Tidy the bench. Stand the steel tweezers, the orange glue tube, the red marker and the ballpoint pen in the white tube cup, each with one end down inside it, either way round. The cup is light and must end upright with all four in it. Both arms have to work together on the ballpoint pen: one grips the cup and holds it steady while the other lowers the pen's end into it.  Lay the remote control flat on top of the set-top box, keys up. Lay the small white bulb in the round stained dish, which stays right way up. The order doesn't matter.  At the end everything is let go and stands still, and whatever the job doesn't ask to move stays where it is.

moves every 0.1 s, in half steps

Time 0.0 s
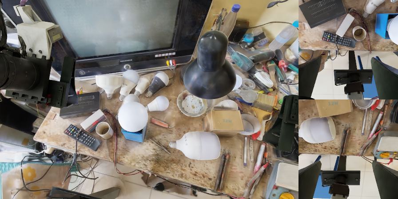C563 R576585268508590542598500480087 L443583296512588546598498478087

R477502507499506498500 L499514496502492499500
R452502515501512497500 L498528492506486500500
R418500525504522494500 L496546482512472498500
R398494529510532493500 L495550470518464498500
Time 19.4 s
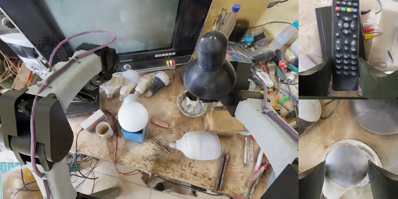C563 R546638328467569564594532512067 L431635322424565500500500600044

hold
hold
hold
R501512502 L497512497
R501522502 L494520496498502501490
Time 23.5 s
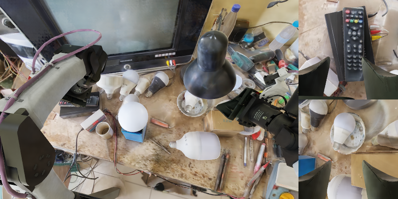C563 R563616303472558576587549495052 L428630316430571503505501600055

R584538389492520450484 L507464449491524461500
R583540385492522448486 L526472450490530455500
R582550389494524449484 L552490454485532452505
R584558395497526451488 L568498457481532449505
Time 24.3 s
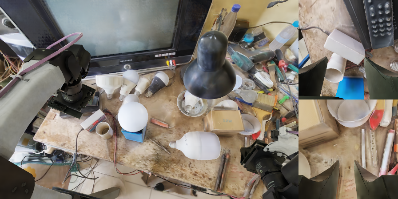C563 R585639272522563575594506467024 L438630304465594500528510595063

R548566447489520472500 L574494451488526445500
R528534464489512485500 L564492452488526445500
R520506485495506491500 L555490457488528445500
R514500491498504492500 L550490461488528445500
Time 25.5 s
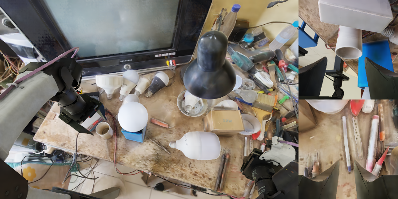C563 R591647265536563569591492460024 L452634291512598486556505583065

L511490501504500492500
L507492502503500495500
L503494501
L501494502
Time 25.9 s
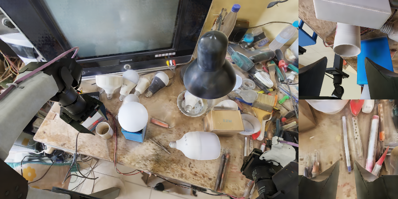C563 R591647265536562569591492460024 L453634291515598486556503583065

L498494501
L498494501
L498496501
hold
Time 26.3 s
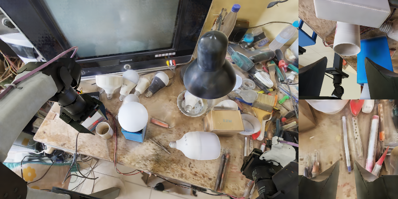C563 R591647265536562569591492460024 L453633291515598487556502583065

hold
hold
R503516503 L500518500
R508528506 L502532499
R507542502 L503540495
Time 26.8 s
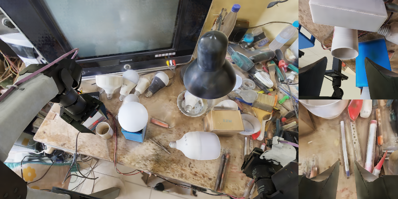C563 R593648267537560571591492459024 L453636292515598489556501583065

R501542497494498506500 L503538491
R497530499495498504500 L505534490
R496522501 L505532490
R494520502 L506528492
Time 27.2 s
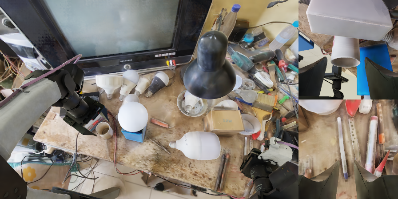C563 R594652267538561570591491458024 L453640291515598490556500583065

R494520502497496503500 L506524492
R492516501497496503500 L508526491
R492512501497496505500 L508530491
R492510501 L508528491494500500500
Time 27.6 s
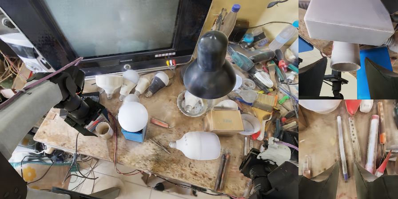C563 R594653267538561570591491459024 L453642291515598491556499583065

R492510501 L508524491494500500500
R492510501 L508520491492500501500
R494506502 L508516491494500500500
R496504501 L508516493494500500500
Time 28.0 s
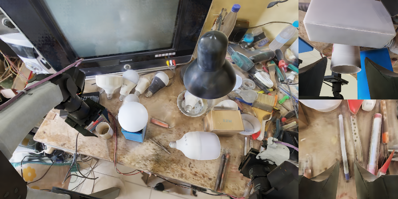C563 R593654267536562570591492460024 L453643291515598491556499583065

L506516494494500500500
L506514494494500500500
L506514494494498500500
L504512494494498500500
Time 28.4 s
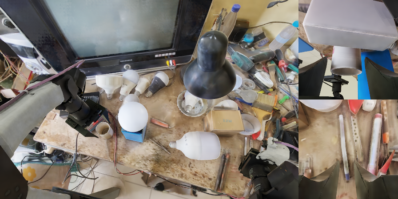C563 R593654267536562570591493460024 L453644290515598489556501583065

L505506496
hold
hold
hold
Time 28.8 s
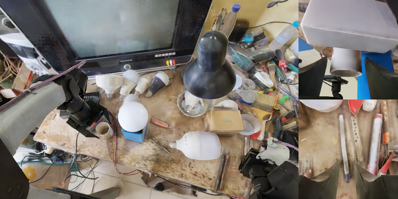C563 R593654267536562570591493460024 L454644290515598488555502583065

hold
hold
R499502498498500501492 L500500500500500500492
R499500498498500501492 L500500500500500500492
R501500497499502498487 L500500500500500500484
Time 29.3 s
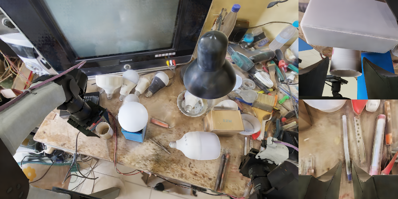C563 R592654267533562571592494462014 L454644290515598488555502583055

R505500496499504498489 L500500500500500500484
R505500496499504496491 L500500500500500500484
R505500496499504496494 L500500500500500500484
R505500496499504496495 L500500500500500500492
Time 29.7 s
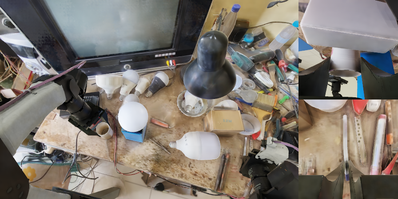C563 R592654267533562571592494462007 L454644290515598488555502583049

R507500496499504496495 L500500500500500500492
R505500496 L500500500500500500492
hold
hold
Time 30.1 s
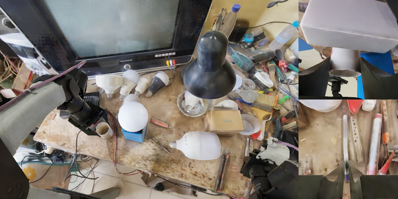C563 R593654267536562570591492460006 L454644290515598488555502583049

hold
R496498499
R495494497
R494488494498500501494
R491480492
R491470499
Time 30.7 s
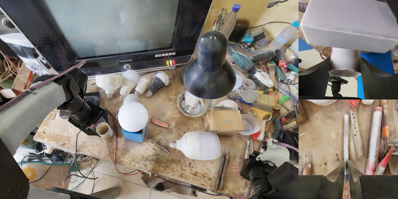C563 R592654264536565567591492459006 L454644290515598488555502583049

R493462504
R494452513504496494494
R494444519506494492495
R495438525504492486495
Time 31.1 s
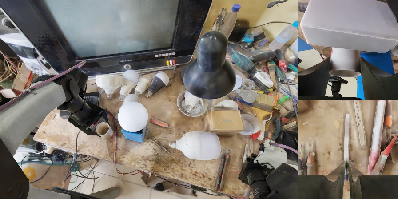C563 R589653261535569564591491460006 L454644290515598488555502583049

R498434526505492484495
R495432523504490480495
R492432520501490477495
R486426515497486472495
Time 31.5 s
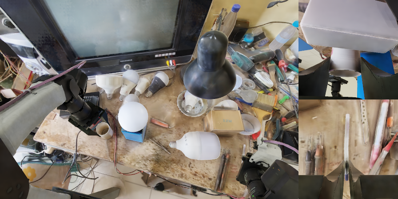C563 R585649260536571561593482467006 L454644290515598488555502583049

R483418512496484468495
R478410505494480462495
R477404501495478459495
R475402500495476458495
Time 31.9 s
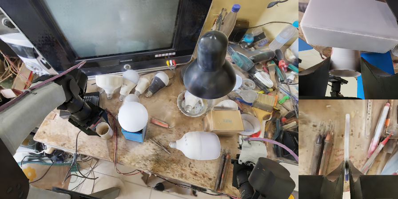C563 R578642256539571558592464483003 L454644290515598488555502583049

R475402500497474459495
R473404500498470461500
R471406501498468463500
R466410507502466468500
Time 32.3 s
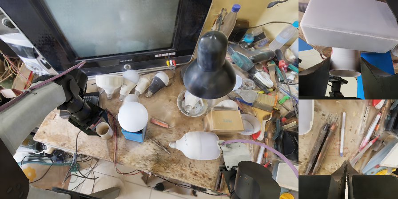C563 R572633253541569560584446505000 L454644290515598488555502583049

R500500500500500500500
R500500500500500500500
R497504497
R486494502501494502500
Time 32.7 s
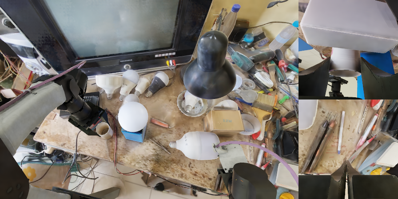C563 R572632253542569559582443508000 L454644290515598488555502583049

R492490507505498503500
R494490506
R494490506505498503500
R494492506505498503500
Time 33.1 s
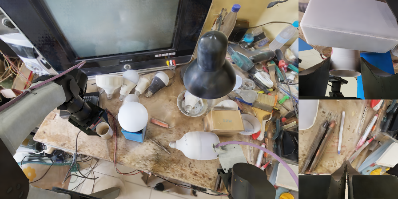C563 R572632253542569559582443508000 L454644290515598488555502583049

R498498507510500511500
R504508507514504518500
R511524507520506529514
R514540504521506537506
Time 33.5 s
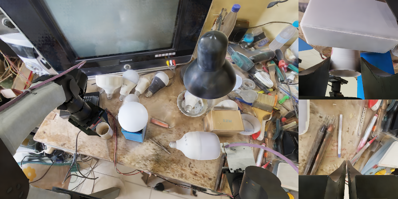C563 R575633253541567563586450498005 L454644290515598488555502583049

R511548507520502542516
R504548513522498543511
R496546514525496544514
R492540513526496546506
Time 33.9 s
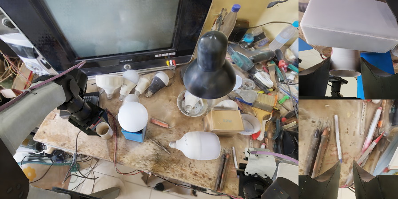C563 R581639253535565568593468483022 L454644290515598488555502583049

R491540518529494545500
R492544520531496545500
R482536514520492536500
R472522511512490525500
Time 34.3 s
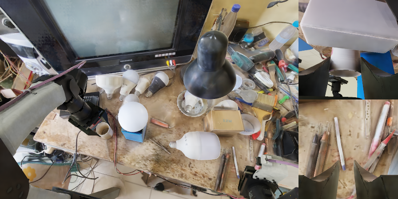C563 R582645254526562574597486478023 L454644290515598488555502583049

R476504512509490514500
R485500507507494508500
R489502506506496506500
R491502505504496505500
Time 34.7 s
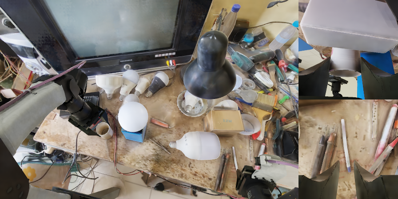C563 R580645255521561576598490481023 L454644290515598488555502583049

R494502502
hold
hold
hold
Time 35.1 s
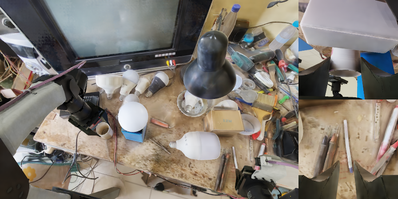C563 R580645256520560577598492482023 L454644290515598488555502583049

hold
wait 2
R505506496499502498500
R510512491496504495500
R511522494497502497500
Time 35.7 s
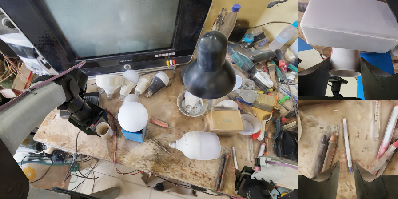C563 R580647255521560577598491481023 L454644290515598488555502583049

R511524501
R509528501
R504526501
R504520501
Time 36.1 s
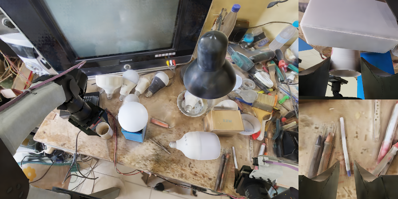C563 R581651256521560577598491480023 L454644290515598488555502583049

R504516501
R503516501
R503518503
R503516501
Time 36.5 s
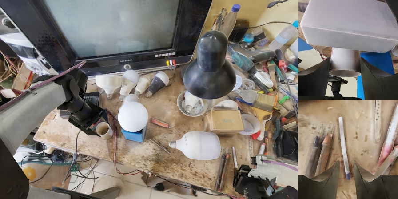C563 R582653257521560577598491480023 L454644290515598488555502583049

R501510497
R501504497
R501506496
R499506496
R499504498
R501504496
R501504496
R501504497
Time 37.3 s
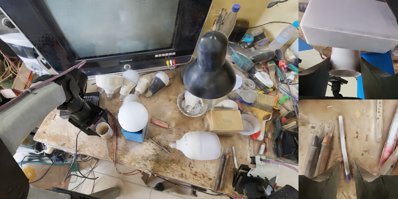C563 R582654257521561577598492480023 L454644290515598488555502583049

R499504498
R499504498
hold
hold
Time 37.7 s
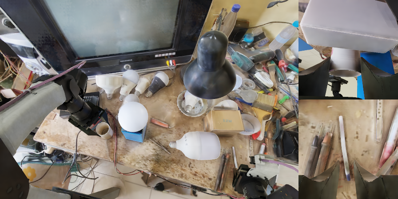C563 R582654257521561577598491481023 L454644290515598488555502583049

hold
R501502497498502501492
R501502497498502501492
R501500497498502501486
R502500499500502500489
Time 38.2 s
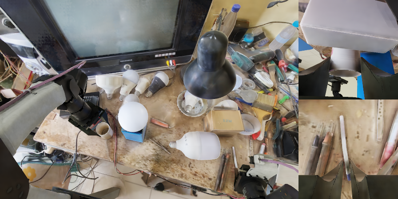C563 R582654257521561577598491481009 L454644290515598488555502583049

R504500499500502500491
R504500499500502500494
R502498499500502500494
R502498499500502500495
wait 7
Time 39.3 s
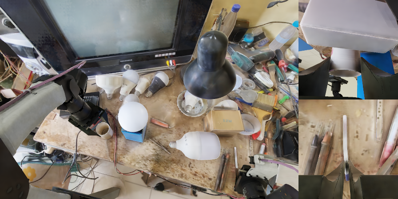C563 R582654257521561576598490480006 L454644290515598488555502583049

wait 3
R499496503
R499492503
R501482502
R499474504
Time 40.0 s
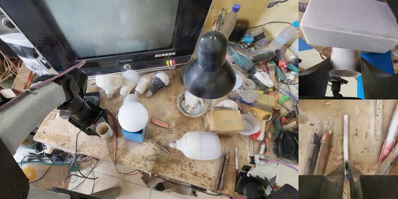C563 R582654256522563575597491479006 L454644290515598488555502583049

R501464508503496497494
R501452515504494494495
R499436523506486487495
R500424532509480482495
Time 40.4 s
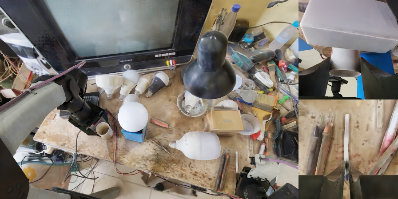C563 R581652253521568570597490480006 L454644290515598488555502583049

R493408536510470474495
R484398537509462468495
R477392533509456461495
R474388531508454460495
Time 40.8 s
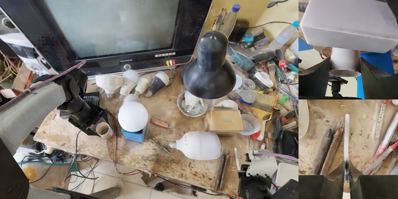C563 R577641254517568571598479497006 L454644290515598488555502583049

R468390525508452460495
R465392522508452460495
R459396515507452462495
R454396513509452463495
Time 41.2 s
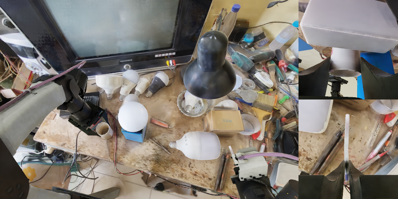C563 R569629254511568572590463521006 L454644290515598488555502583049

R449398510510452465495
R444400508509452468495
R436404510510452472495
R433408513512454477495
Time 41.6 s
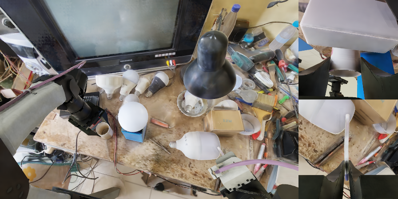C563 R559617253501569572575451545006 L454644290515598488555502583049

R426418520511454482495
R423428523510456484495
R418438526510456484495
R414444528512458486495
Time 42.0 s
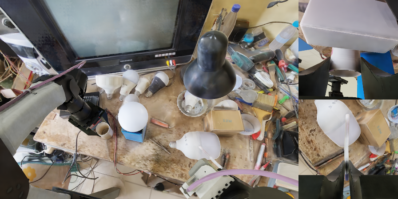C563 R546609255489569571554444563006 L454644290515598488555502583049

R415450530513458487495
R413454530513458489495
R411458531516456491495
R409460530518452490495
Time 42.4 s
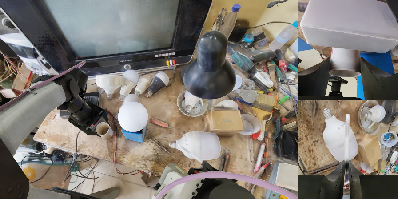C563 R533607258480569569532438572006 L454644290515598488555502583049

R411464529520452489495
R412464526520450489495
R413468524519450488495
R413468522519448488495
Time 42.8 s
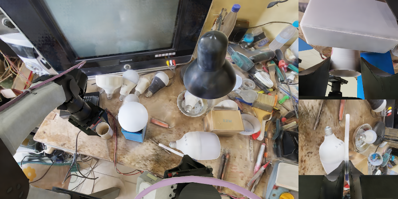C563 R521607262471568567509432573006 L454644290515598488555502583049

R413470522521446487495
R412472520521446487495
R411472518521444487495
R411476516521444487495
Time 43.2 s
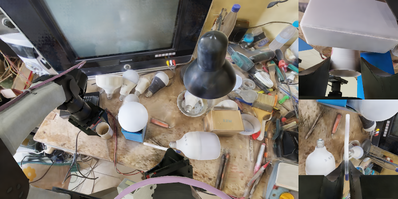C563 R511607265464567565485427567006 L454644290515598488555502583049

R408478515521442487495
R408478513523442486495
R407482511522442484495
R407482511522444482495
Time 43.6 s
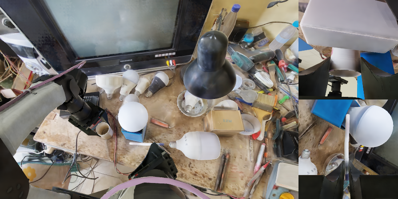C563 R500608269457566562461425554006 L454644290515598488555502583049

R408484513523446480495
R405478518525446481495
R406474522525448481495
R405476524527450479495
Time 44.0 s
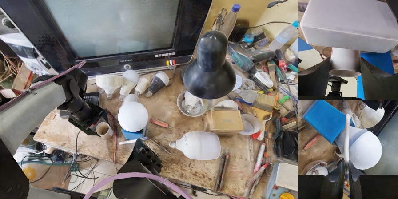C563 R492610272456568558442429539006 L454644290515598488555502583049

R404478529526456475495
R407482532524460471495
R412484541523470467495
R421486547524478463495
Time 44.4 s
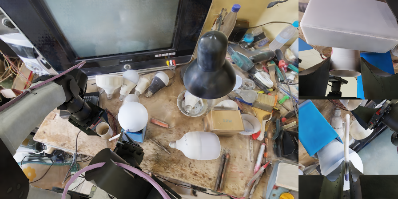C563 R478613278460572557422441521006 L454644290515598488555502583049

R430492550523486459495
R437496552523492459495
R445500549521500462495
R452502545521504466495
